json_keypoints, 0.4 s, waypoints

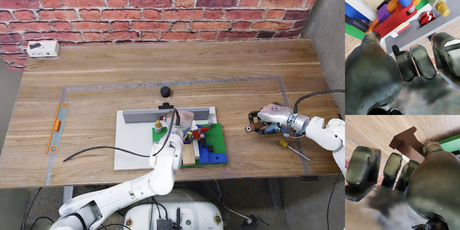R 475 -320 137, -5 51 -86, -92 -37 -17, 19, tips 42 -146 237, 43 -175 238, 32 -140 150, 53 -143 142, 67 -149 120. L 465 -69 157, 11 -30 -95, 99 9 9, 34, tips -8 144 239, -7 188 237, 4 149 142, 22 154 132, 41 162 118. Camera 0 22 1123, 48 -2 -88, -5 -100 0
{"right": {"points": [480.8, -381.6, 239.4, 492.8, -312.7, 139.9, 456.9, -327.0, 133.4], "thumb": [42.4, -145.6, 237.5], "index": [43.5, -174.7, 238.1], "middle": [31.6, -140.3, 150.0], "ring": [53.2, -143.4, 142.3], "little": [67.0, -149.2, 119.7]}, "left": {"points": [452.5, -33.4, 270.9, 492.2, -67.0, 159.4, 438.7, -71.7, 154.8], "thumb": [-7.9, 144.0, 238.7], "index": [-6.9, 188.1, 236.6], "middle": [4.1, 149.1, 142.0], "ring": [22.1, 153.6, 132.4], "little": [40.8, 162.1, 118.0]}}

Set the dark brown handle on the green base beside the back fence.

{"right": {"points": [449.8, -364.9, 199.0, 447.9, -264.6, 132.4, 428.6, -268.8, 129.6], "index": [43.5, -174.6, 238.1]}, "left": {"points": [452.6, -33.4, 271.1, 493.6, -66.9, 159.8, 437.4, -71.8, 154.9], "ring": [22.1, 153.5, 132.5]}}
